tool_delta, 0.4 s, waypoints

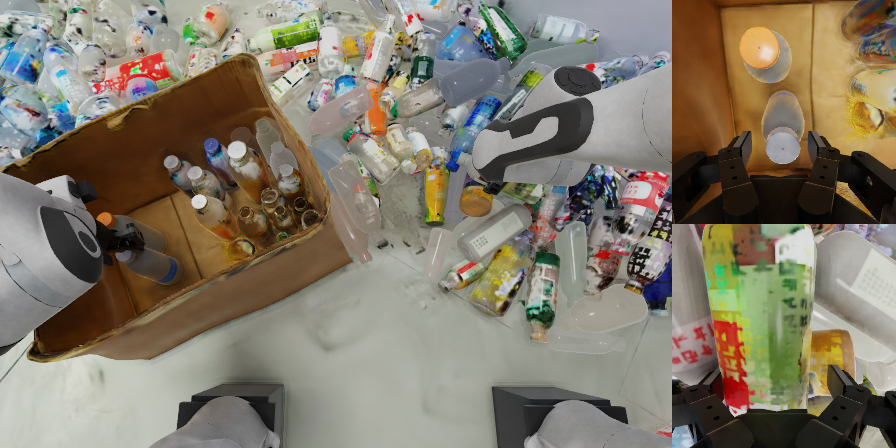R 356 822 364, 0 100 -2, -45 -2 -89, 85. L -421 713 155, -2 100 2, 92 1 40, 52. Camera 938, -1 96 29, 100 1 0

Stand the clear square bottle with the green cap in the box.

R499497509502499500460 L501506400499500497500
